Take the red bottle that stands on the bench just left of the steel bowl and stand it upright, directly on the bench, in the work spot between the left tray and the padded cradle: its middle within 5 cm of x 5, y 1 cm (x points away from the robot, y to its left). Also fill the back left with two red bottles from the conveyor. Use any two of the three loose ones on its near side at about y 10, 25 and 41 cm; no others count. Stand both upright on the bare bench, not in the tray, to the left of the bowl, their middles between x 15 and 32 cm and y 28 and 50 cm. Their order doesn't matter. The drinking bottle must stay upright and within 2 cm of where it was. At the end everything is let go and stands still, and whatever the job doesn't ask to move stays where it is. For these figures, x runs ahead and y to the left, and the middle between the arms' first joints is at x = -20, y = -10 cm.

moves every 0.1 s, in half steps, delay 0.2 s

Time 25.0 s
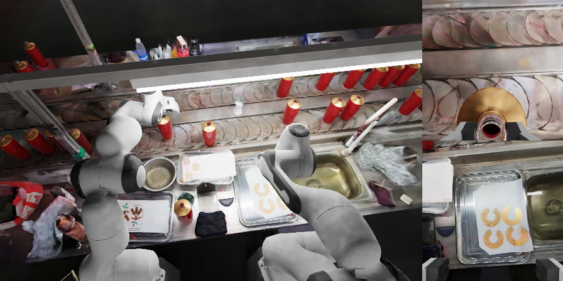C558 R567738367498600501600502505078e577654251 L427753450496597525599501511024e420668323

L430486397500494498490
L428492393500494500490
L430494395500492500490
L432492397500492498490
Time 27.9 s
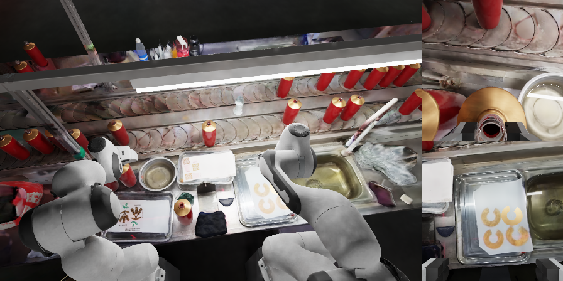C558 R567738367498600501600502505078e577654251 L383770386493598520596501527024e415650290

L498506500
L498506500
L500506500
L500506500
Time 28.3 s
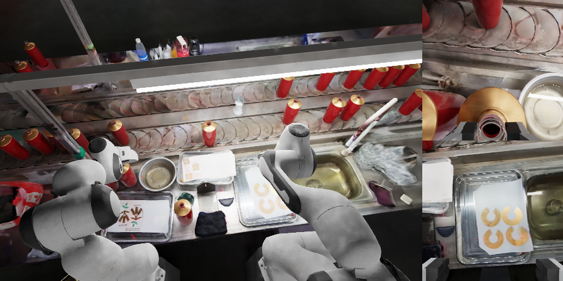C558 R567738367498600501600502505078e577654251 L383771386493598520596501527024e415650290

L500506500
L500506500
L500506498
L500506498
L500500500
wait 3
L500500500500500500524
L500498500500500500524
L500488498500500500523
L500476496
L501450490
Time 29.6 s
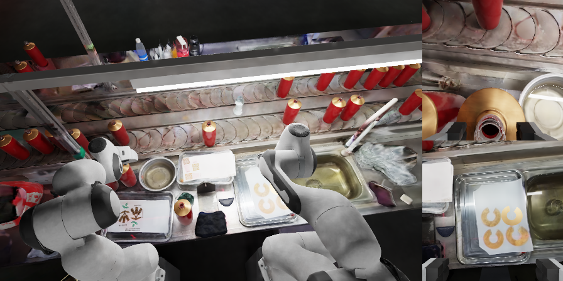C558 R567738367498600501600502505078e577654251 L383769386493598520596501527048e416649288

L504430484
L514428463
L524438447
L529462441
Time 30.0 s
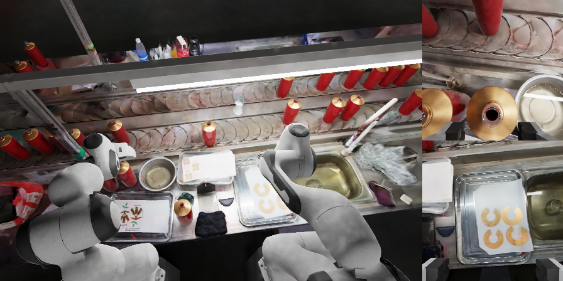C558 R567738367498600501600502505078e577654251 L384757383493598520596501527046e419648279

L526474449
L518488466
L513492477
L507498491
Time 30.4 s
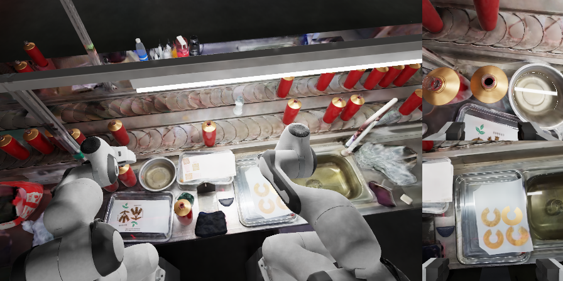C558 R567738367498600501600502505078e577654251 L389751373493598520596501526046e424647265

L504500496
hold
hold
hold
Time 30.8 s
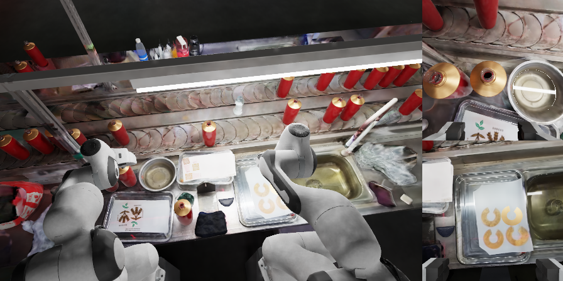C558 R567738367498600501600502505078e577654251 L389751372493598520596501527046e425647262

hold
hold
hold
hold
hold
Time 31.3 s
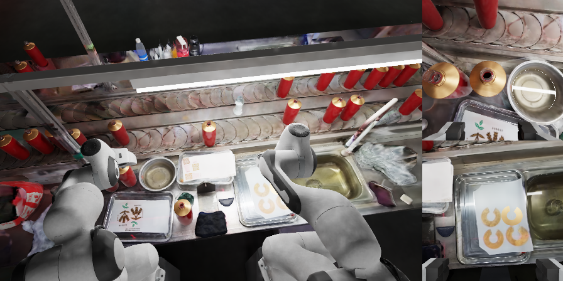C558 R567738367498600501600502505078e577654251 L390751372493598520596501527046e425647262

hold
hold
hold
hold
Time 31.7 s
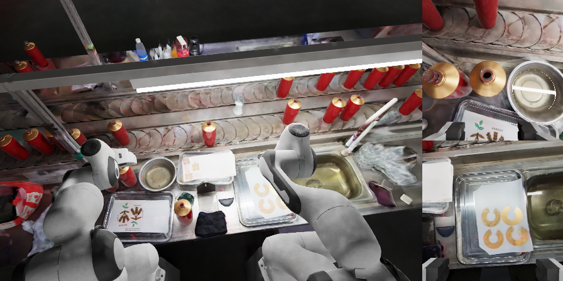C558 R567738367498600501600502505078e577654251 L390751372493598520596501527046e425647262

done
